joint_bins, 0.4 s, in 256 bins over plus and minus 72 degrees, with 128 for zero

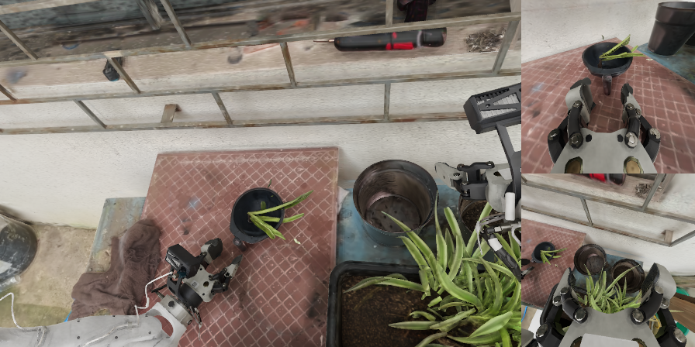R joints -85 -36 110 -126 -29 4 68, 457 -340 355, 79 22 -57, 28 -96 2, 120. L joints 55 -46 6 -90 26 30 42, 378 116 69, 86 -48 -17, -49 -87 0, 49. Camera 151 -202 872, 45 29 -85, 14 -96 -25

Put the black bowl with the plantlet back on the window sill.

128 128 128 128 128 128 128 255 126 124 127 133 127 126 126 68
